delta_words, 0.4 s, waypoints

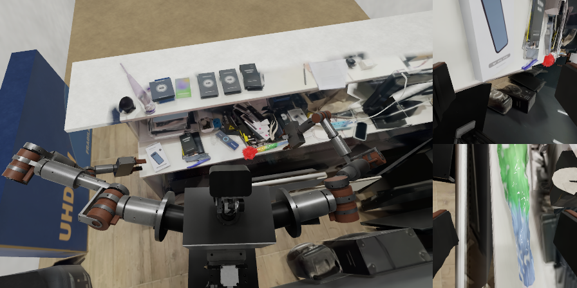R 417 1247 663, -39 92 -3, -17 -4 98, 72. L -446 1235 509, 77 54 34, 50 -84 21, 71. Camera 1325, 0 89 46, 100 0 0

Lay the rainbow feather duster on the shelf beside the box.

R right 23 up 2 away 20 tipaway 3 ccw 8 tipleft 6 L tipaway 0 open 1
